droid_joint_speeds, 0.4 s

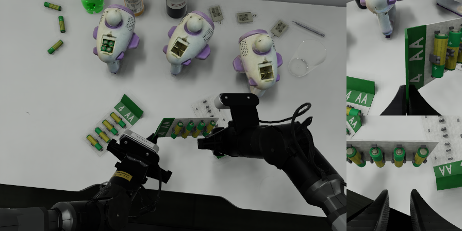R joints 31 84 -51 22 46 3, 242 -103 162, 14 41 -90, 24 -89 -38, 20. L joints -75 96 -35 -86 -44 51, 231 32 129, 76 -25 -60, -38 -92 -10, 1. Camera 101 -30 863, 25 3 -97, 12 -99 0

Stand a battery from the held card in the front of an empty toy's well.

[-0.09, 0.31, -0.22, 0.17, -0.02, -0.22, 0.79, 0.00, 0.00, 0.00, -0.01, 0.00, 0.00, 1.00]
